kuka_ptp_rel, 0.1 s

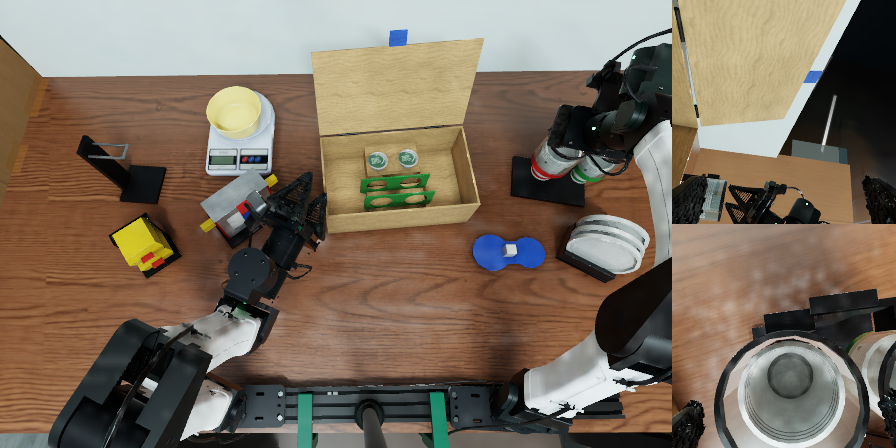R joints -14 107 95 -48 -1 -1, 455 -376 187, 48 -13 -87, -26 -96 0, 76. L joints -24 87 15 76 4 -104, 347 87 206, 89 -45 8, 4 24 97, 71. Camera 64 34 799, 35 3 -94, 1 -100 -3

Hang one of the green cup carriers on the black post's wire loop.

R: PTP_REL {A1 0.01, A2 0.09, A3 1.13, A4 -0.95, A5 0.00, A6 -0.02}
R: GRIP(75.4)
L: GRIP(71.0)
